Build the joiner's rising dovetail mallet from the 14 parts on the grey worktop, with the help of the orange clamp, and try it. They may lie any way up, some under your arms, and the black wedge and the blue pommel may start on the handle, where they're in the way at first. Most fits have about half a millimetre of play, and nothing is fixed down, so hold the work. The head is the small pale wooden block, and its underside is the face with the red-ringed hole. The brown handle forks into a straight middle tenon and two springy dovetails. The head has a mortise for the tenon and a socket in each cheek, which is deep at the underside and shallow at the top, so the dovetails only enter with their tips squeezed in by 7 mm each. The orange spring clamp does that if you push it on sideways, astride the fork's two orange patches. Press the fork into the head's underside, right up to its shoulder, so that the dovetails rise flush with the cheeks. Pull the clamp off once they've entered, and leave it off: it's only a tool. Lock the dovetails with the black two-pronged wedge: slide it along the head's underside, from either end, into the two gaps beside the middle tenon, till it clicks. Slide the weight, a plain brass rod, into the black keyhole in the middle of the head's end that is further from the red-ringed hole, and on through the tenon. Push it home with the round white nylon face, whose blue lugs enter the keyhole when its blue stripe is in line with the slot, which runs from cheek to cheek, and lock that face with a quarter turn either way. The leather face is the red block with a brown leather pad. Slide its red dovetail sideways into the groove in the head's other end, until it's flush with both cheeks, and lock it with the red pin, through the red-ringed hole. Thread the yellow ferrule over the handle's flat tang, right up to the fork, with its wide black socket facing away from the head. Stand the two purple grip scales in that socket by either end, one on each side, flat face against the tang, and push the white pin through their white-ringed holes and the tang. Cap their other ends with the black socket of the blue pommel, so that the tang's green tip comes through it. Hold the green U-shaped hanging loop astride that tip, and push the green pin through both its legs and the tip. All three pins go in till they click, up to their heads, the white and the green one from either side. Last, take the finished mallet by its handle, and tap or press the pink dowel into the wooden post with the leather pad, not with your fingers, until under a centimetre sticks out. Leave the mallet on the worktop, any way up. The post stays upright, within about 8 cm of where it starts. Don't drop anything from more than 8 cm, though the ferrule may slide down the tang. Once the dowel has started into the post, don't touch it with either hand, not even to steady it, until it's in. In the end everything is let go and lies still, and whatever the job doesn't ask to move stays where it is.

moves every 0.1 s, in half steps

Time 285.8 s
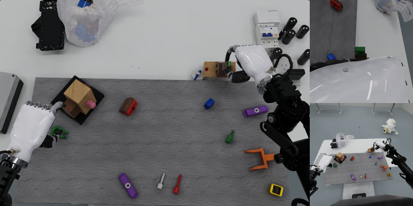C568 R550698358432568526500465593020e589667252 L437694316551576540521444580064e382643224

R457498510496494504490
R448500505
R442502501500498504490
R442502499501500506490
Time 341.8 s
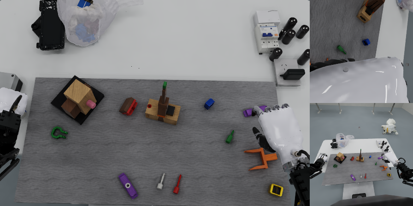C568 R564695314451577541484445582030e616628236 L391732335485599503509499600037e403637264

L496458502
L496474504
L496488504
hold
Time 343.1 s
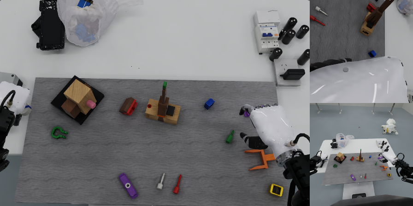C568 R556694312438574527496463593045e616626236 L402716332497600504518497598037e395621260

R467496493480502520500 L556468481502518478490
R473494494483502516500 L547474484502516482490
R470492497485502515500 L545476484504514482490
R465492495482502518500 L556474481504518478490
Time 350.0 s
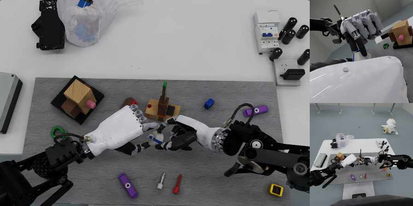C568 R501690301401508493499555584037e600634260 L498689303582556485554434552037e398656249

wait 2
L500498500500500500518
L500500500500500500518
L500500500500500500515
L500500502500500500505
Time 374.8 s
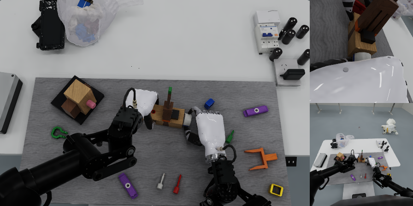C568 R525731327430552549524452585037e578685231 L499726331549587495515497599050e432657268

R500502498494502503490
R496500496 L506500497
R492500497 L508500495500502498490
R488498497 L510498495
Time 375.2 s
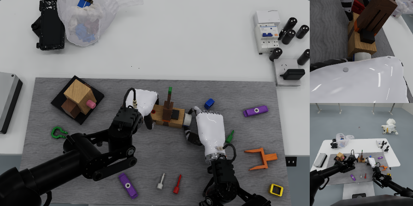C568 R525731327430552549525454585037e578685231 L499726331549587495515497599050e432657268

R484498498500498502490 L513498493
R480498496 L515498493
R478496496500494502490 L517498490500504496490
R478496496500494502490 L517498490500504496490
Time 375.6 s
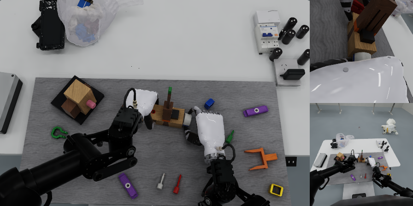C568 R525731328431552549526454585037e578685231 L499726332549587495514497599050e432657268

R478496496500494502490 L517498490500504496490
R482498496 L513498493
R486500497500496502490 L510498495e501492506
R490500497 L506500495500502498490e501490506
R492502497498498500490 L504500498
R494502497 L502500498
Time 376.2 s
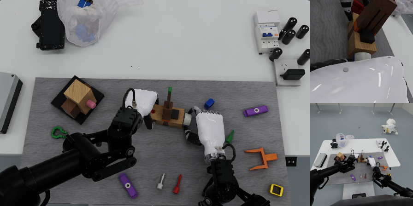C568 R525731328430552549525454585037e578685231 L499726332550586495514497599050e432656268

R494502497
R492502497 L504500498
R494502497 L504500498
R494502497 L504500498
R494502497 L504500498
R494502497 L504500498
R494502497 L504500498
R494502497 L504500498
R494502497 L504500498
R494502497 L504500498
R494502497 L504500498
R494502497 L504500498
R494502497 L504500498
R496502498496498502490 L504500498
R500502498494498503490 L504500498
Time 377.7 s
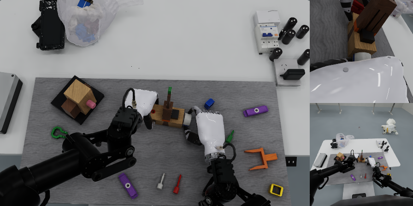C568 R525731328430552548525455586037e578685231 L499726332550586495515497599050e432656268

R494500497 L508500495
R487498495 L513498493
R482496496498496502490 L519496490500504498490
R477496494500494504490 L523496488498506496490
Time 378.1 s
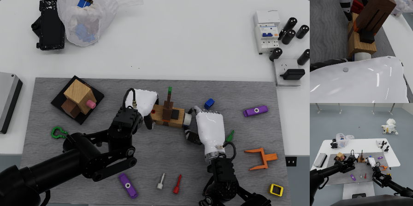C568 R525731328430553548526456586037e578685231 L499726332550587495514497599050e432656268

R471494495500494504490 L527494485498506496490
R467492493500494504490 L533494483497506494490
R461490494500492504490 L536494481497508494490
R457490492500492504490 L542492478497508492490
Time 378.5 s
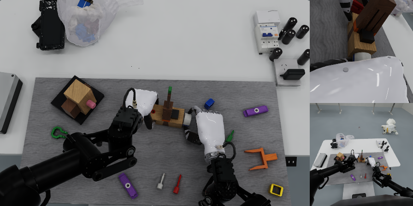C568 R525731328430553548526456586037e578685231 L499726332549587495514497599050e432656269

R457490492500492504490 L542492478497508492490
R457490492501490506490 L540492478497508492490e509492505
R465492493500492504490 L533494483499508494490e507490507
R471496495500492504490 L525496488499506494490
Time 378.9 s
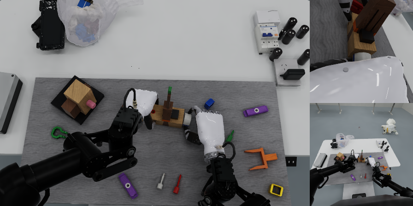C568 R525731328430553548526456586037e578685231 L499726332549587496514497599050e433655269

R476496496500494502490 L521496490500506496490
R480498496500494502490 L517498490498506496490
R484498496 L515498493500504496490
R486500497 L511498493
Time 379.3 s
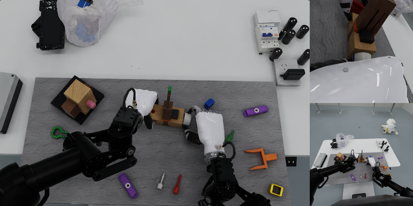C568 R525731328430553548526456586037e578685231 L499726332549587496514497599050e433655270

R490500497498498502490 L508500495500502498490
R492502497 L504500496
R494502497 L504500498
R494502497 L504500498
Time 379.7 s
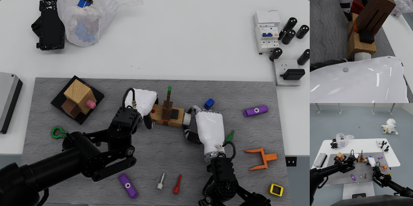C568 R524731328430553548526456586037e578685231 L498726332550587496514497599050e432655270

R494502497 L506500495
R494502497 L506500495
R494502497 L506500495e505492506
R494502497 L506500495e505492506
R494502497 L506500497
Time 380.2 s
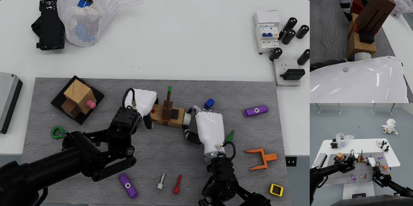C568 R524731328430553548526456586037e578685231 L498726332550587496514497599050e432654270

R494502497 L506500495
R494502497 L506500495
R494502497 L506500495
R494502497 L506500495
R494502497 L506500495
R494502497 L506500495
R494502497 L506500495
R498502498496498500490 L506500495
R500502498494498503490 L506500495
R492498497496496502490 L513498493
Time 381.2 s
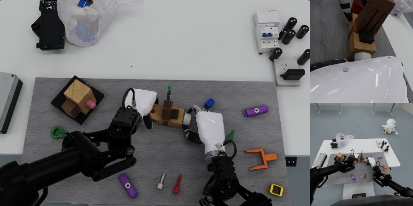C568 R525731328429553546525458587037e579685232 L498726332550587496514497599050e433654270

R484496496 L521496488498504498490
R475494494500494504490 L527496485498506496490
R469492493500494504490 L534494481497508494490
R463490491500492504490 L542492478497510492490
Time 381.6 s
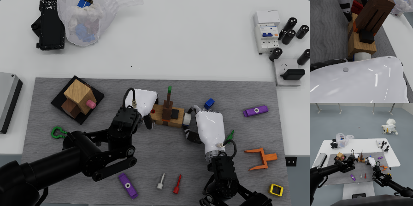C568 R525731328429553546526458587037e579685232 L498726332550587495514497599050e433653270

R455488490503490506490 L548492473497510492490
R449486489503488506490 L556490471497512490490
R441484489503488508490 L563488466497512488490
R435482488503486508490 L569486463497514488490e519492506
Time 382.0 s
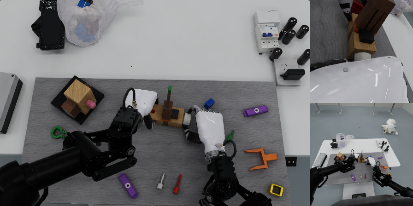C568 R524731328429553547526458587037e579685232 L498726332550587495514497599050e433653270

R426480487503484508490 L577486459497516486490e521492508
R426480487503486508490 L577486461497516486490
R429480491503486508490 L579486463497514488490
R443486493503488506490 L561490470497512490490
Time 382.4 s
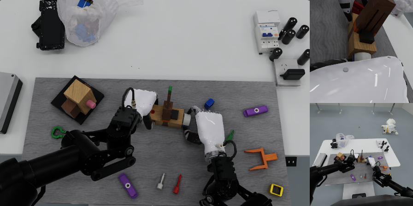C568 R524731327429553546526459587037e579685231 L498726331550586494515498599050e432652271

R455490496502492504490 L550494477499508492490
R464492497502492504490 L541496482499506494490
R470494497500494504490 L533496485500506496490
R476496496500494504490 L527496487500506496490
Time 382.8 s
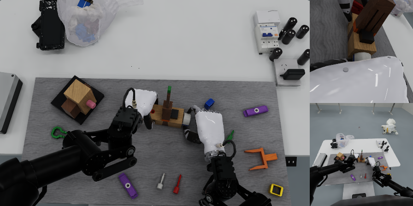C568 R524731328429553547526458587037e578685232 L498726332549587495514497599050e433652271

R478496496 L523496488500506496490
R482498498498496502490 L519498490500504496490
R486498497 L515498493
R488500497 L513498493
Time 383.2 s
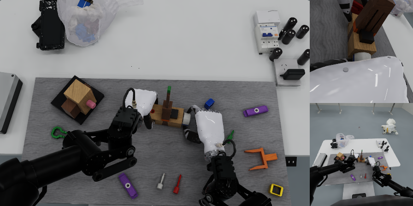C568 R524731328429553546525458587037e578685232 L498726332549587496514497599050e433652271

R492500497500498502490 L510500495500504498490
R494502499 L506500495e505490506
R496502498 L506500495e505488508
R494502499 L506500497
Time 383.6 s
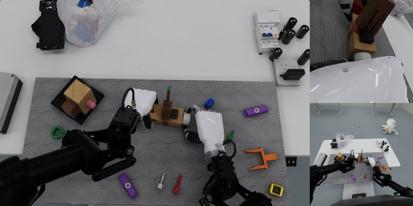C568 R524731328429553546525458587037e578685232 L498726332550587496514497599050e433650272

R494502499 L508500495
R496502498 L508500495
R496502498 L508500495
R494502499 L508500495
R494502497 L508500495
R496502496 L508500495
R496502498 L508500495
R496502498 L508500495
R496502496 L508500495
R496502496 L508500495
R496502498 L508500495
R496502498 L508500495
R482496496 L519498488
R469492493498496502490 L533496483498506496490
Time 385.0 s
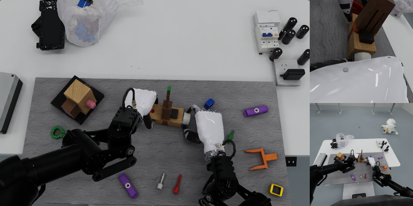C568 R524731328429553547526458587037e578685232 L498726332549587496514497599050e433650272

R459490490498492504490 L544492476497508492490
R449486489501490506490 L556490471497510488490
R438482486501488508490 L567488466495514486490
R426478483501486508490 L578486459495516484490
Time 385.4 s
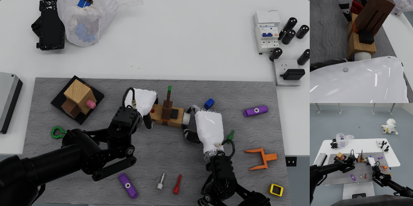C568 R524731328430554546526459587037e578685232 L498726332550587495515497599050e433650272

R428478485501486508490 L577488461497514486490
R431480488503486508490 L577490463497512488490
R431480492505488508490 L577490465497512488490
R431480492505488508490 L577492465497512488490
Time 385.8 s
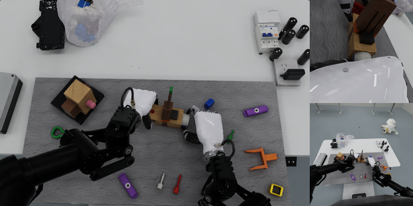C568 R523731327429554546526460588037e578685232 L498725331550586494516498599050e432650272

R447486495503490506490 L562494474499508492490
R458490498502492504490 L548498479499506494490
R468492499502494504490 L539498484500506496490
R474494498500496504490 L531498487499506494490
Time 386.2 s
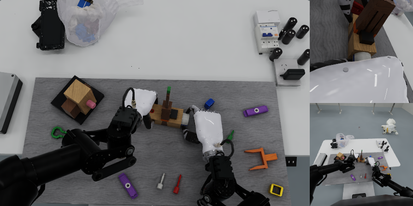C568 R523731328430554546526459587037e578685232 L498726332549587495514497599050e433650272

R474494496500494504490 L531496485499506494490
R480496496500494502490 L525496488499504494490e509492505
R484498498 L519496490e509490505
R488498497500496502490 L517496492500504498490
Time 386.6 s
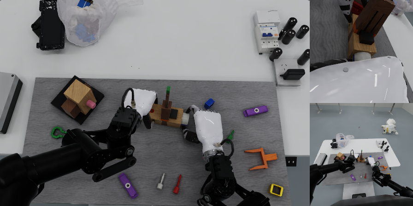C568 R523731328430554546526459587037e578685232 L498726332550586496514496599050e434649273

R492500499 L514498495
R494500499498498500490 L510498495
R498502498 L508500497500502500490
R500502500498500500490 L504500500
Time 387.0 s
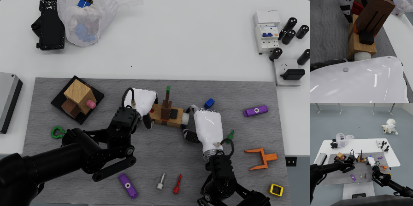C568 R523731328430554546525459588037e578685232 L498726332550587496514497599050e434649273

R502502500 L502500500
hold
hold
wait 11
R498502498486504501490
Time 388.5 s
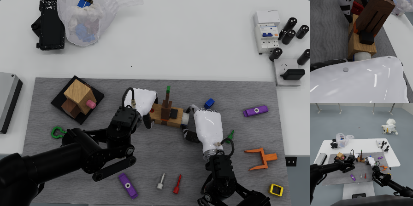C568 R523731328430555545526461588037e578685233 L498726332550587496514497599050e434649273

R496500498474506504490
R496500498469504507490
R496500498467500507490
R496498500467498507490
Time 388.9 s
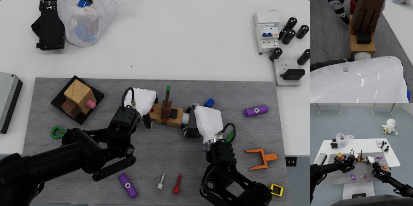C568 R523731328429561534529482594037e578683236 L498726332550587496514496599050e434649273

R496498500469498507490 L504500498
R496498500469500507490e486494523 L504500498
R496498500469500507490e482492526 L504500498
R496498500469500507490 L504500498
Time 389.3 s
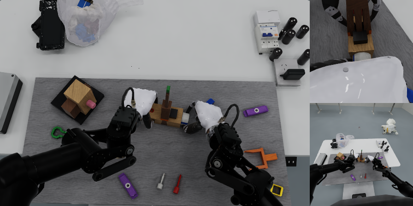C568 R523731328426564521529503596037e577681241 L498726332550587496514496599050e434649273

R496498500469500507490 L504500498
R494498501469502509490
R494500501467502511490
R492498501467502511490
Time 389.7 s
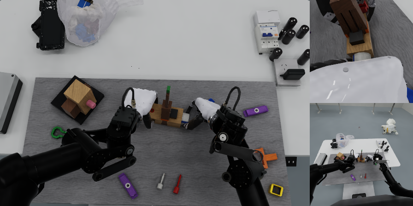C568 R523730328423564503527528592037e560683245 L498726332550587496515496599050e434649273

R494502503471498513490
R496500502483498508490
R496500502494500503490
R496502500
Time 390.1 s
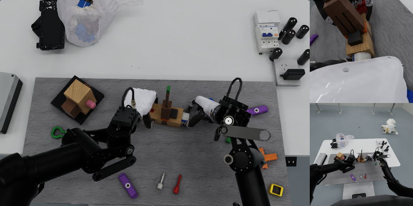C568 R523730328421561495525538589037e557680250 L498726332550587496514496599050e434649273

R496502500
R496502500
R496502500
R496502500
R496502500
R496502500
R496502500
R496502500
R496502500
R496502500
R496502500
R496502500500502502523
R496502500500502502523
R496502500500502502519
